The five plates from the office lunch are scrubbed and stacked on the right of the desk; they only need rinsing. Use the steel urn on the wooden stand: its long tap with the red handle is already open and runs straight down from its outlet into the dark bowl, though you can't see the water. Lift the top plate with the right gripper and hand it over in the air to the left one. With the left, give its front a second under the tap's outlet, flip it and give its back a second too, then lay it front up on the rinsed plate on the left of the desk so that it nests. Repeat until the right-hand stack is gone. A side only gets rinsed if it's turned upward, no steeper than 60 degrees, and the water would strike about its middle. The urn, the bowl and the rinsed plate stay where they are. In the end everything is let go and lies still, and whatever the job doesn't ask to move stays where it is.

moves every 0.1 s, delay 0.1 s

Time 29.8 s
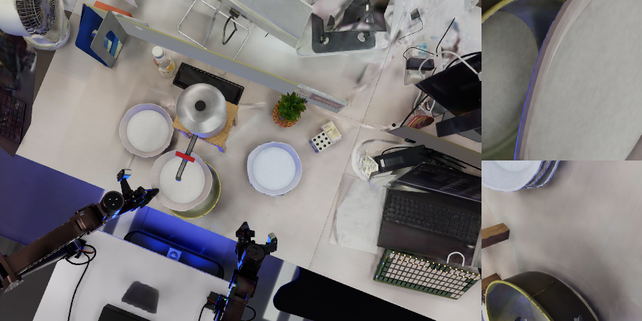C586 R510846222499574568500568426021 L434836247572560534555420525003

R551521536504508499493 L502495500
R549518534504508499493 L502495500
R533510524504505499495 L503495499
R519504515503503499500 L502495499
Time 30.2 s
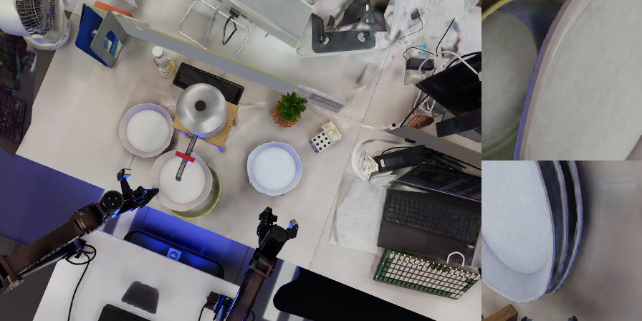C586 R526855233506573568492568427015 L434836247572560534555420525003

R507499508 L502497500
R503498504 L501498500
R501498501 L501498500
R501498501
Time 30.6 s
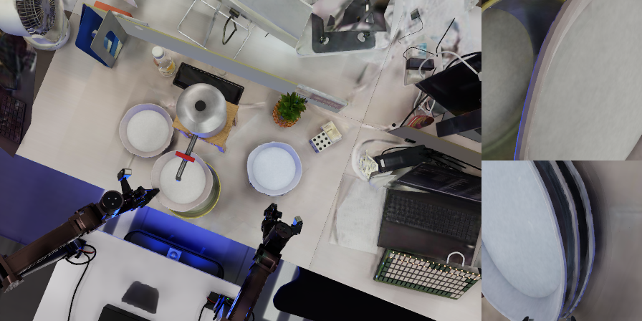C586 R529856235507572569492569428014 L434835247573559533554420524003

R501498501
hold
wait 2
L500500497503503501498
L500501493506507502498
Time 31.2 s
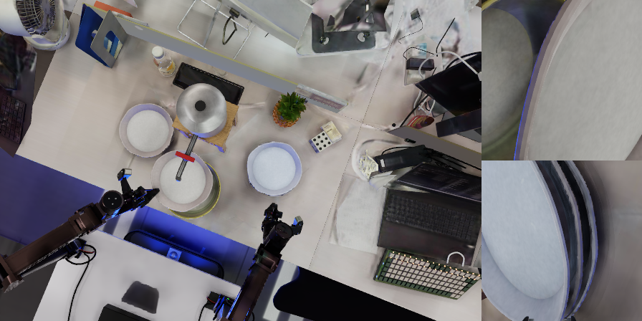C586 R530856236508572569492570429014 L434835247573559533554420524003

L501501481520520505498
L501502471532531509498
L501495469544538508498
L501489473550539505498
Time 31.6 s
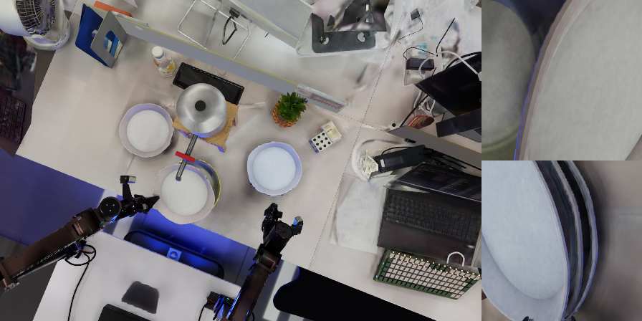C586 R530856236508572569492570429014 L434835240578556529561422485003

L501481480555535502498
L502477486558530499498
L502474495560524497498
L502474501560519496498
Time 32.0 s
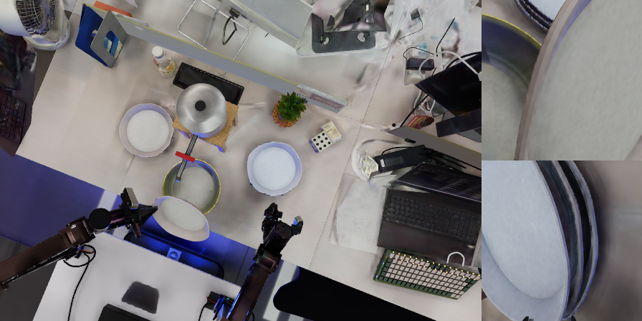C586 R530856236508572569492570429014 L434828233589539525541459419003

L502475507561513496498
L503476510562509497498
L502480515563503499498
L502484517564500501498
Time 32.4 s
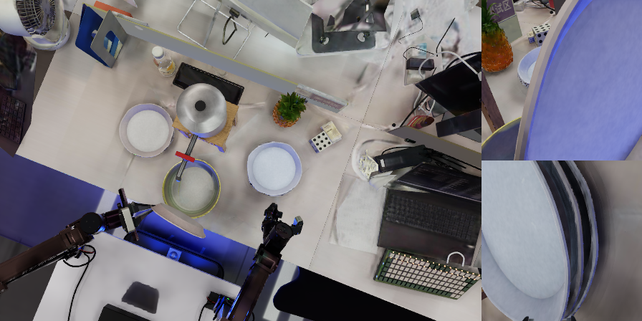C586 R530856236508572569492570429014 L435820237595511530524537410003

L502491520563495505498
L502494521563492506498
L501500521560489509498
L500502521558488510498
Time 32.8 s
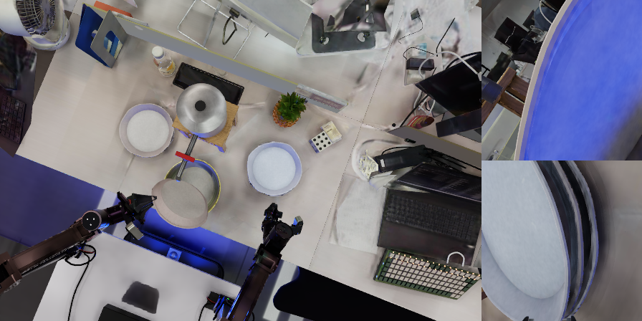C586 R530856236508572569492570429014 L436819244593495536522587456003

L499502515543490508498
L499501509528493505498
L499500504514496502498
L498501502505498501498
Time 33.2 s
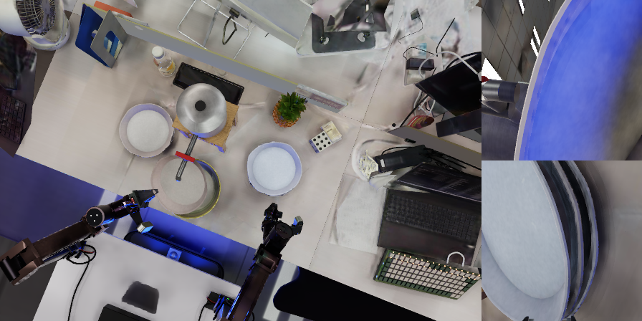C586 R530856236508572569492570429014 L437819250590484540514599506003

L498501501
L498503501
L499503500
L499503500
